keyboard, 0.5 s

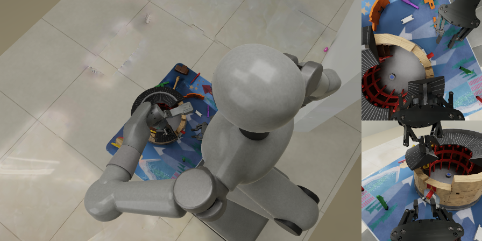R 62 1335 359, -94 34 -4, -4 0 100, 25. L -53 1271 366, 24 96 11, 45 -1 -89, 7. Camera 1431, 0 95 30, 100 0 0

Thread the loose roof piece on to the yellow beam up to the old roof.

L> a4 s2 e2 x5
